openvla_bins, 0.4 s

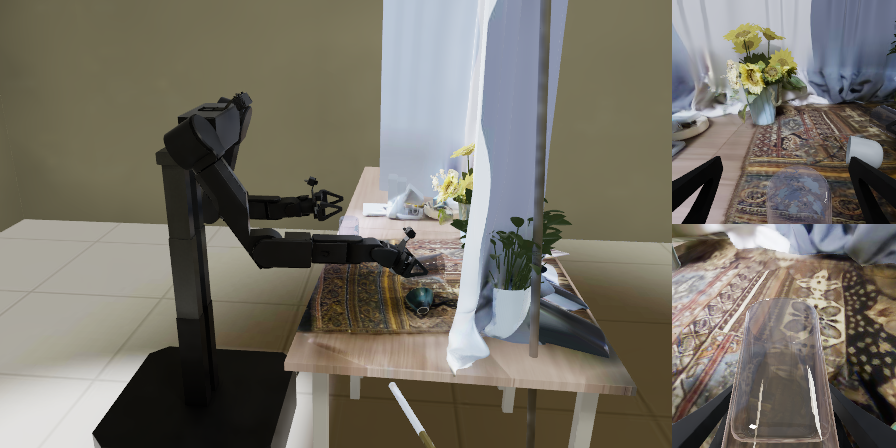R 261 135 1828, 88 34 34, 22 33 -92, 62. L 12 -71 2091, 99 -6 -8, -5 39 -92, 99. Camera 825, 0 -94 -34

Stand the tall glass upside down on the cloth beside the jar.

96 100 142 138 109 174 111 128 128 128 128 128 128 254
